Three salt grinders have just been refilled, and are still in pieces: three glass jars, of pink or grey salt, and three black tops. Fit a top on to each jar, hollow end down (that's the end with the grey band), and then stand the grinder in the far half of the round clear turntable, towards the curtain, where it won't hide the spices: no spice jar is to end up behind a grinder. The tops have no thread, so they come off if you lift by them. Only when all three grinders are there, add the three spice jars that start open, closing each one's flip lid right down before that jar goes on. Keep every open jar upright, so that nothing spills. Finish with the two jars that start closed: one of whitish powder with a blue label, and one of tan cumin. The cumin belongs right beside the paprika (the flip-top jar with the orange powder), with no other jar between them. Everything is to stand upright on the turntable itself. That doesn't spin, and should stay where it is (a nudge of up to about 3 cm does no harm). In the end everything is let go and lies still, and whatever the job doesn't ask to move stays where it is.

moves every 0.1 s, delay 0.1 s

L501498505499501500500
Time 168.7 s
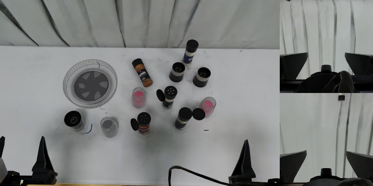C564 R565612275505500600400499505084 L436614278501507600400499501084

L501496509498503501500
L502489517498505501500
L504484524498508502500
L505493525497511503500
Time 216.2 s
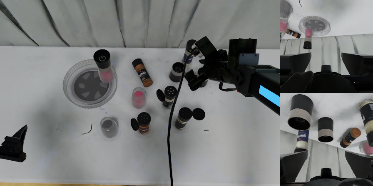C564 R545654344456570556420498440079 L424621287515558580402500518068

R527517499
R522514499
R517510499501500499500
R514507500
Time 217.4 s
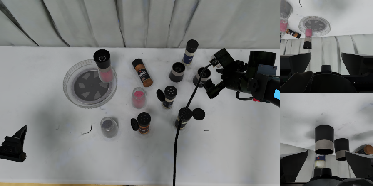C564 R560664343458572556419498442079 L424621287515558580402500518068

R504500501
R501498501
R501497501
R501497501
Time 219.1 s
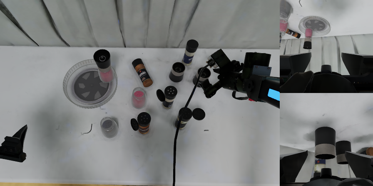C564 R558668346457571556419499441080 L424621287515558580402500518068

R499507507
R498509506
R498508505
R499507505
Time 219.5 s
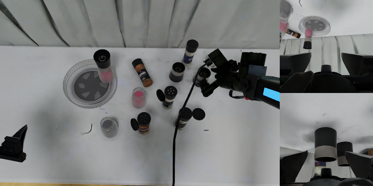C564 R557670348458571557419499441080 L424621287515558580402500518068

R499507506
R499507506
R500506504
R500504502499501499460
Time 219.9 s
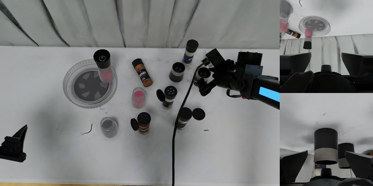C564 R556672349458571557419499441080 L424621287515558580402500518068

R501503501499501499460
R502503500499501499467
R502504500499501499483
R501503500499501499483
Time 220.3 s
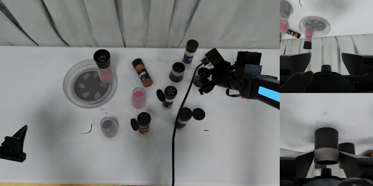C564 R556672350458570557419499441050 L424621287515558580402500518068

R502503499499501499483
R502503499
R501503499
R501503499
R501502499
R500502499
R500502499
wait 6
R500494499 L506500502500500497511
R500486499 L512500504500500493511
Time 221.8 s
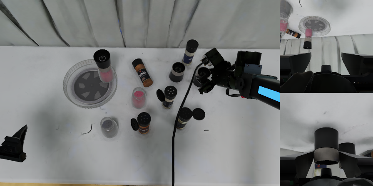C564 R556672350458571557419500441050 L424621287515558580402501518073

R498477498496503503490 L524499509501500487506
R495468499495505506490 L533499513502500482500
R494470504498503506490 L523499510502499486500
R492470504496504508490 L522499510502498486500
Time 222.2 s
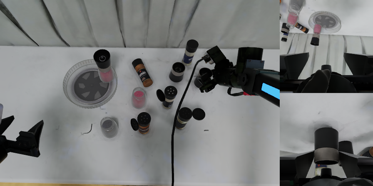C564 R556666348461575553416493447050 L434620290526553581403518519079

R490470500492507510490 L529499512502499483500
R491474500494506509490 L522499509502499487500
R489471501494506510490 L522497511502498486500
R489469500491508511490 L528498513502498483500
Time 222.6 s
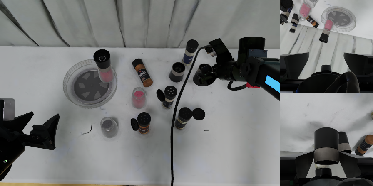C564 R554661346459578547412480457050 L444620294534547582408534519079

R490473501494505510490 L522498510502499487500
R489471501494506511490 L522496511503498486500
R488469499491507512490 L528497514503499483500
R489473500494505510490 L521498511502499487500
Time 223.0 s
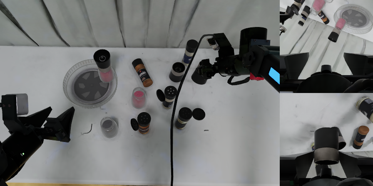C564 R551654345457581541410467470050 L455621298543538582417551520079

R488473499493506511490 L522495511503498486500
R488470498490508512490 L528496513503498483500
R489473500494506510490 L521497510502499486500
R488474498493506511490 L521494511503498485500
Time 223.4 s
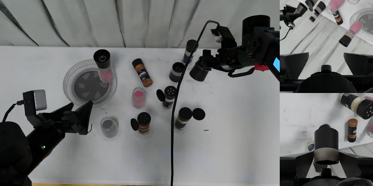C564 R548647344453581535412456484050 L465620301550528582427565522079

R488471498490508512490 L528496513503498483500
R489473500494506511490 L522496509502499487500
R489474498493506511490 L521493510503498486500
R487471497490507512490 L527495514503498483500
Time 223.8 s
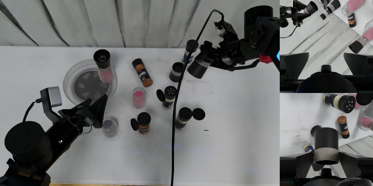C564 R546642342449581529415447499050 L474620305553518583439576522079

R489473499494506511490 L521496510503499486500
R488475497493506511490 L520492511504498485500
R487473497490508512490 L526494513503498482500
R488475498493506510490 L521496509502499486500
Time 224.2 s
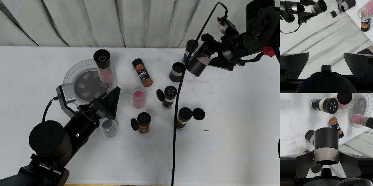C564 R543635341444579524422440516050 L485620310556506583456586524079

R486477496492507511490 L514495506502498489500
R484476495490509513490 L513496507502498490500
R480475493488510515490 L509500504501499493500
R478475493487511515490 L501500502500499497500
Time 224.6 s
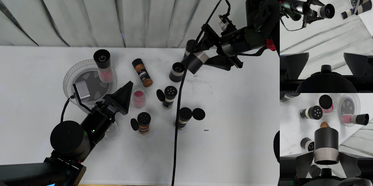C564 R538630339438576520431436534050 L491619312556497583466591526079

R476479492487511515490 L497500501
R475481491487511515490 L498502501
R474483491487511515490 L498502500
R473483492488511515490 L498502500
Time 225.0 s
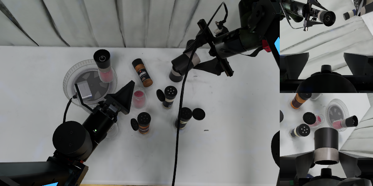C564 R530627334431571514447438558050 L491618312556497583467591526079

R472484492488511515490 L498502500
R472484492488512515490
R472484492489512515490
R473483493489512515490
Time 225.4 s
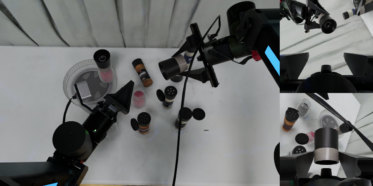C564 R520627329424564512466445577050 L491619312555497583467591525079

R473483493489511515490
R473483493488511516490
R473483492488511516490
R475483493489510515490
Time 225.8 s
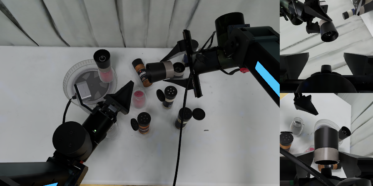C564 R511627325418555514486458590050 L490619312555497583467591525079

R482483497494507511490
R485483498496505510490
R487483498496505510490
R486484497496504510490
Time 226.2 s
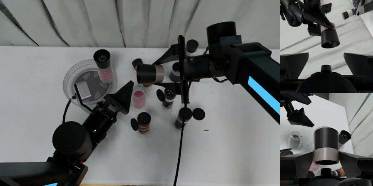C564 R505626323415550516499468595050 L490619312555497583467591525079

R488483497497503509490
R490483498499502507490
R491484498499501507490
R491485498499501507490
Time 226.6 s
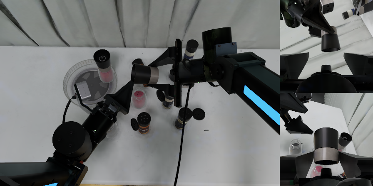C564 R502625322414547518506474596050 L490619312555497583467591525079

R491485497499502507490
R492484498500501507490
R494484500502499505490
R497485500503498504490
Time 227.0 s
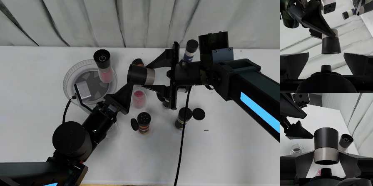C564 R500625321413545519511479597050 L490619312555497583467591525079

R498486499503498504490
R498486500503498504490
R498486500504498504490
R498485500504498504490
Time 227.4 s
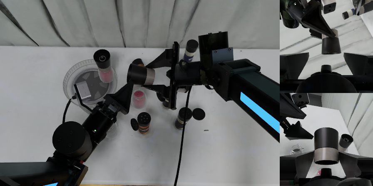C564 R500625321412544519511479597050 L490619312555497583467591525079

R498488500503498503490
R499494500
R500497500
hold
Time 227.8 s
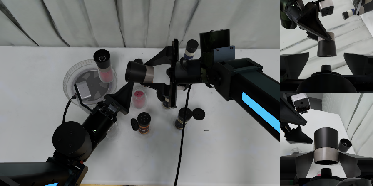C564 R499622321411541519510477597050 L490619312555497583467591525079

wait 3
L503500505
L505499510500500499500
L508500515
L509502516499501499500
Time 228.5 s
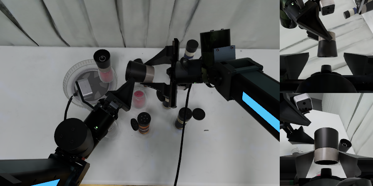C564 R499622321411541519510477597050 L492618315555496583467591526079

L508502513
L507502510
L507502509
L507503508
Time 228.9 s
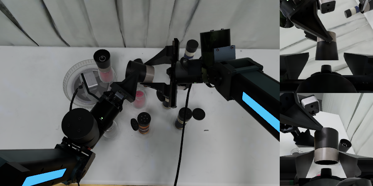C564 R499622321411541519510477597050 L494618320555496584468591526079

L506503507
L506502505
L506502505
L506502506
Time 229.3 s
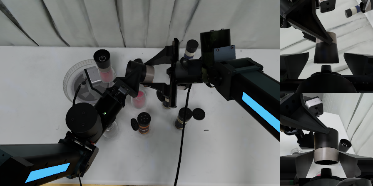C564 R499622321411541519510477597050 L496618322555496583468591526079

L505503504
L504503501499500499460
L503502500499500499460
L502501501500500499467
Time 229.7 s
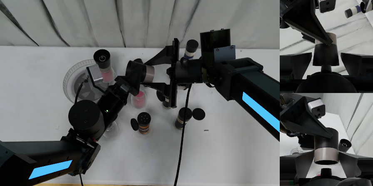C564 R499622321411541519510477597050 L497618323555496584468591525053

L502502500500501499479
L502502500500501499479
L501501500499501500479
hold
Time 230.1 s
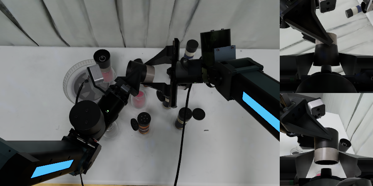C564 R499622321411541519510476597050 L497618323555496583468591526053

hold
hold
hold
R499500499500500500520
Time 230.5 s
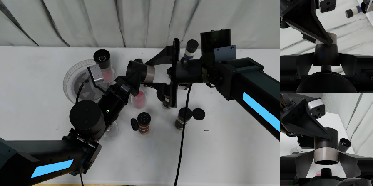C564 R500622321411541519510477597050 L497618323555496583468591525053

R499500499500500500520
R500500500500500500514
R502504501 L500496500
R502505502 L500495500
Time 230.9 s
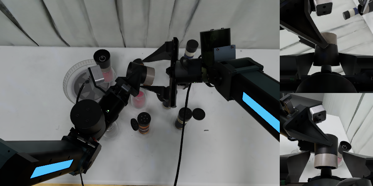C564 R499620320410540518509476597068 L497620323555498583468592523053

R502505502 L500496500
R502504501 L500497500
R507499500 L497498499
R510496498 L495498498
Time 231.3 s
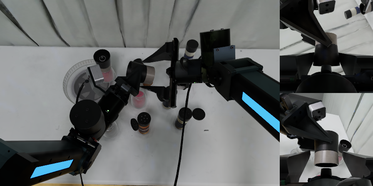C564 R500621321411541519510477597068 L497619323555497583468592524053

R519490496 L489496495502500501490
R525486493501499499500 L485494492503501502490
R531488489502498495500 L482495488507504506490
R531492485503496491500 L482496485510507510490
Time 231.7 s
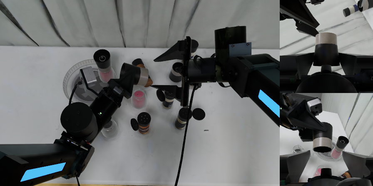C564 R509617319412544520510476597068 L491618321556497583466590527053

R532498481504495486500 L483497482512509513490
R534503479504495482500 L484496480513509514490
R522504485503496487500 L491496486509507510490
R522504485503496487500 L492498487510507510490
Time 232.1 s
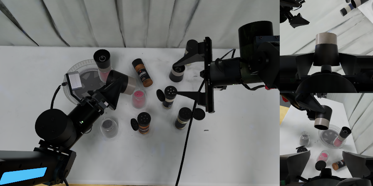C564 R521617313420557518501472596068 L484618315565495576457580542053

R527505483504495484500 L488500485511508512490
R522502487503497488500 L490500488508506509490
R523503486504496487500 L492501488509506510490
R528504484504495484500 L491505486511508512490
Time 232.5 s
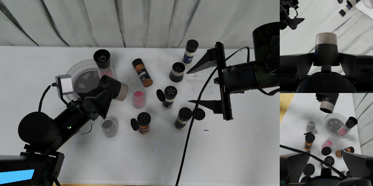C564 R529618308429568517493468595068 L480618310571496570452569553053

R523503487503497487500 L493504490509506509490
R523503486503496487500 L494507490509507510490
R528504484504496484500 L492513489510508512490
R523503487502497487500 L493511492507505509490
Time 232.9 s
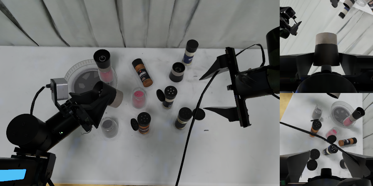C564 R539619303442580518483466593068 L476621307578497563449555566053

R524503486502496486500 L496513492508506510490
R529504484503495484500 L495517491510508512490
R523503487503497487500 L495514493507506509490
R524503487503496487500 L497516494508506509490
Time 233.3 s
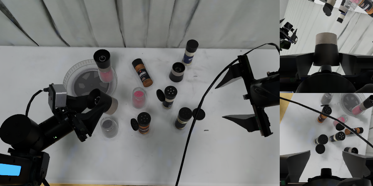C564 R548620297456588519474468591068 L474625304582501557448542575053

R529504484504495484500 L496522494510508512490
R524502488503497487500 L497518495507506509490
R524502488503496486500 L497518494507506510490
R527503486503496485500 L496521493508507511490
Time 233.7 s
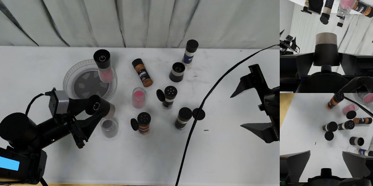C564 R556621293468593520466469589068 L472631302586505551450526583053

R525502488502497486500 L496519494506506509490
R521501491503497488500 L498517494505506507490
R519502492503497490500 L498516495505505507490
R519501492502497490500 L498516495504505507490
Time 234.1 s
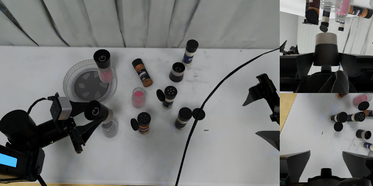C564 R565622288482596523459472587068 L471637301588510546453512588053

R516500494502497491500 L499513495503504506490
R513500495502497492500 L499511495502504504490
R508499498502498495500 L500507496500503502490
R507499498502499496500 L500507496500502502490
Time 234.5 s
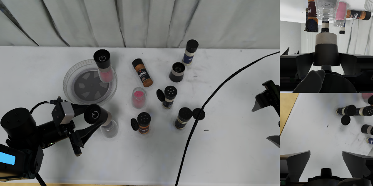C564 R569622286489596524455474585068 L470641300589513543456505590053

R508500498501499495500 L500507496500502502490
R509500497501499494500 L500508496500503502490
R510500497502498494500 L500508496500503502490
R509499497502498495500 L500508495500503502490
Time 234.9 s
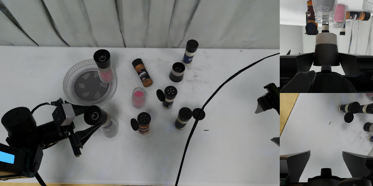C564 R571622284493597525453475585068 L470643300590515542458501591053

R506498499501499497500 L500505496
R503499500 L501503496
R502499500 L501502496497501499490
R502499500 L501502497497501499490
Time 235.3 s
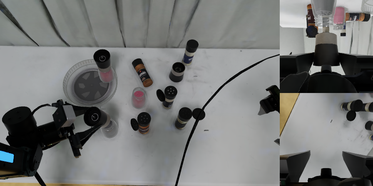C564 R572622284494597525452475584068 L469643300590516541459499591053

R502499500 L502502497497501499490
R502499500 L501501497
R502499500 L501500498
hold
